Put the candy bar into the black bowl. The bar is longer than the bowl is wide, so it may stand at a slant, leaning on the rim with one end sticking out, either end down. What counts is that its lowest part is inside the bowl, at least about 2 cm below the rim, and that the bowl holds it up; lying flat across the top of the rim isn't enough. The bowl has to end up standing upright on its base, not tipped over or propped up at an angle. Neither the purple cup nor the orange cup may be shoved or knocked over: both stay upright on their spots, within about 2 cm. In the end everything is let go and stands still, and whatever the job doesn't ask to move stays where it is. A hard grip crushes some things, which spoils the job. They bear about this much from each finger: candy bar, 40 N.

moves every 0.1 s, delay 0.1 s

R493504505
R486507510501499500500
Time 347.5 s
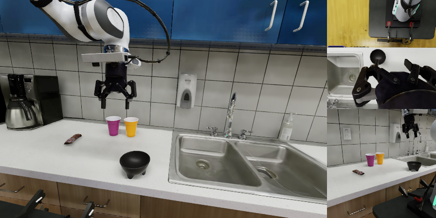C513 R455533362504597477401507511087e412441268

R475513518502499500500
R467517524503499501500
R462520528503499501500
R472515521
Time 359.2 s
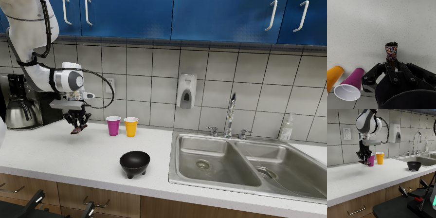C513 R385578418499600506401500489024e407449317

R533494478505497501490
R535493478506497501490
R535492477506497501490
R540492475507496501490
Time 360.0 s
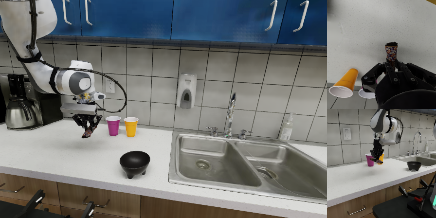C513 R406575407495599516401498484024e411443303

R532493481506497500490
R534492480506497500490
R535492479506496500490
R539492477507496500490
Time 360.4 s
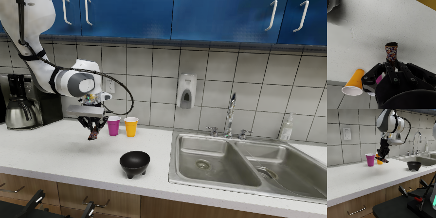C513 R416574402493598521402497482024e412442296

R530493482506497500490
R532492481506497500490
R533492481506496500490
R539491479507496500490
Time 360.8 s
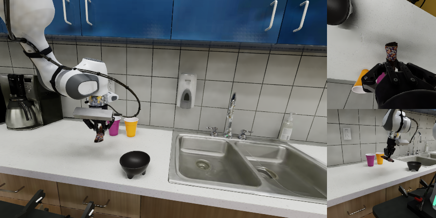C513 R426572397491596526402497479024e414441290

R531492483506496499490
R531492482506496499490
R532492482506496500490
R537491480507496500490
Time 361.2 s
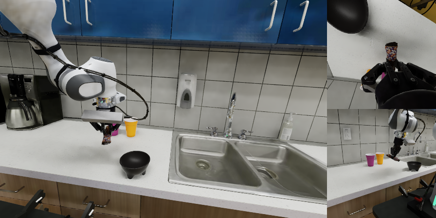C513 R437571392490595530403497476024e416440285

R529492484506497500490
R529491484506497500490
R530491483506496500490
R535490481507495501490
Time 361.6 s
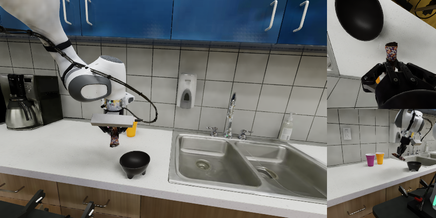C513 R447570386489593535403498474024e418440280

R527492485506496501490
R527492484506496501490
R526493485506496501490
R527494485505495501490
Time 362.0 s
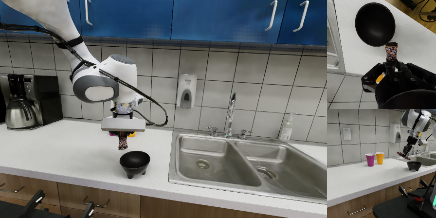C513 R458569381487591540404499471024e420441275

R526494487505496501490
R518494492504497501490
R514497496503497501490
R512500499503497500490
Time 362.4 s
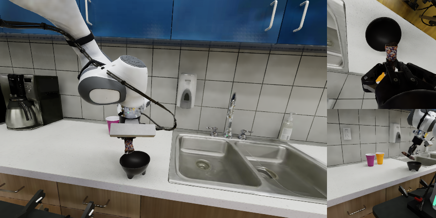C513 R465569376485589544405499469024e422441272

R512502500502497500490
R512503501
R513503501
R513504501501498499490
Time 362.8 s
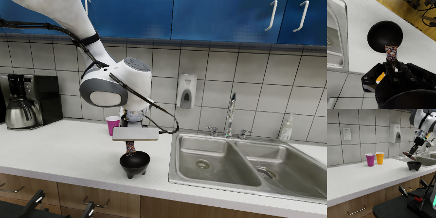C513 R466570374484587546405499468024e423442272

R514505502
R515505502
R514503503
R512501504
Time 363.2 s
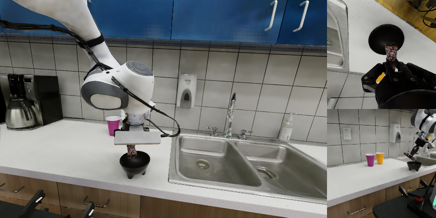C513 R468571373483587547406499467024e425442273

R510500505
R509499505
R508499504
R505500503
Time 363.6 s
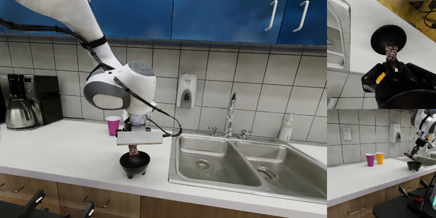C513 R470571374484587547406500467024e425442274

R503501501
hold
hold
hold
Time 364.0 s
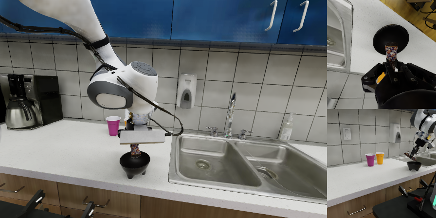C513 R471572374484587546406500466024e425441276

R499499500
R499499500
R499499500
R499499500
R499499500
R499499500
R499499500
R499507500
R499514500
R500515499
R502518498
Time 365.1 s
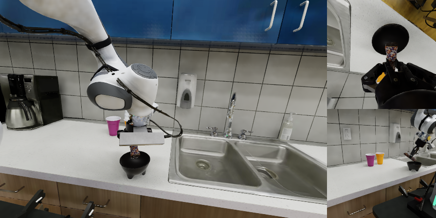C513 R470573375483586547406500466024e425441277

R504518499
R505517500
R507516500498501498490
R508515500498501497490
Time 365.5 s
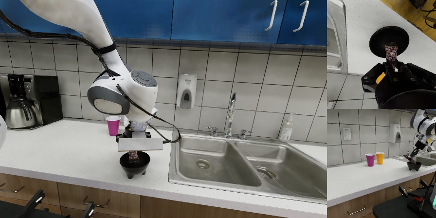C513 R469577375481586548406498466024e426441281

R508514499498501497490
R507514499498500497490
R507513499498500498490
R507510499498500498490
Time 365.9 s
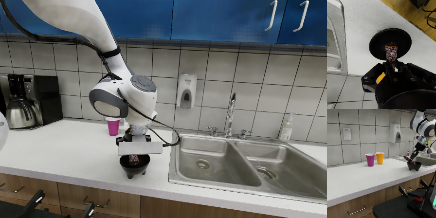C513 R469580375482586548406499466024e426442286

R506508499498500498490
R505505499
R504504500
R504503499
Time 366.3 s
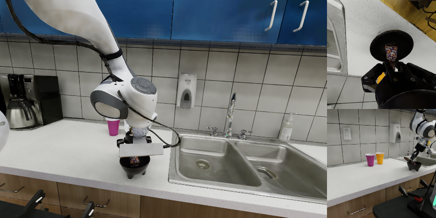C513 R470581375482586547406500466024e426442288

R503503499
R503503499
R502503499
R502502500
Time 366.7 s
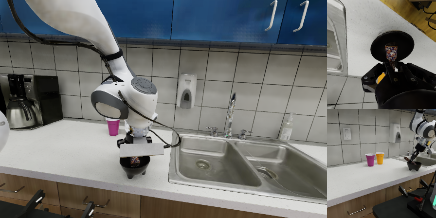C513 R470582374483587547406500466024e426442289

hold
hold
hold
R499499500500500500523
